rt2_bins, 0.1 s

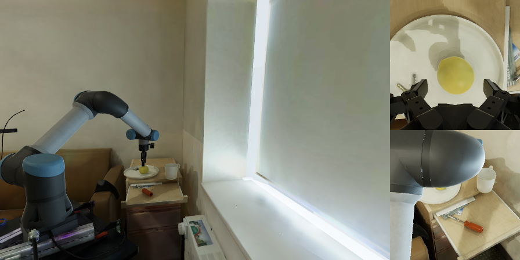R 695 329 86, 0 0 -100, -70 -71 0, 85. Camera -208 -836 540, 79 60 -13, 60 -80 2

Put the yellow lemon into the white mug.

0 128 128 123 128 128 128 0
